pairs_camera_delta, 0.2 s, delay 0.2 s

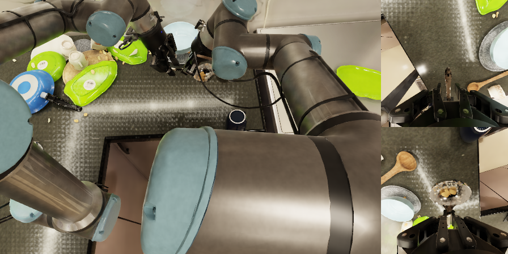R -15 -193 791, -42 26 87, -30 86 -41, 13. L -58 -200 803, 39 51 77, 32 -86 40, 40. Camera 794, -7 -45 -89

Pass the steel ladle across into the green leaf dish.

R: position x=+92 y=+9 z=-12 rotation rx=+0.0 ry=+0.1 rz=+0.0 grip=-12 | L: position x=+0 y=-2 z=-2 grip=-1
